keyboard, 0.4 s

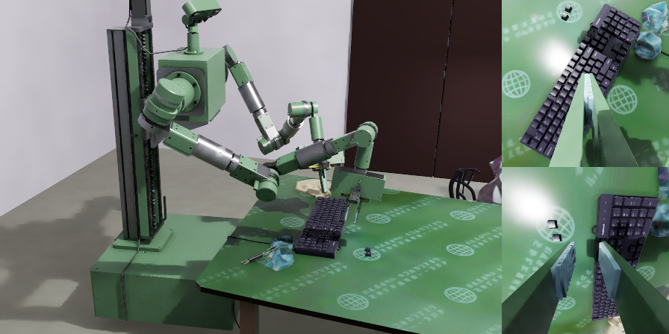R 310 772 1664, -12 99 3, -96 -12 26, 27. L 250 758 1859, 11 86 -49, -98 0 -22, 0. Base. Head -25 50. Camera 884, 0 34 94, 100 0 0

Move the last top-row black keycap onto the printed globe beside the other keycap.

esc
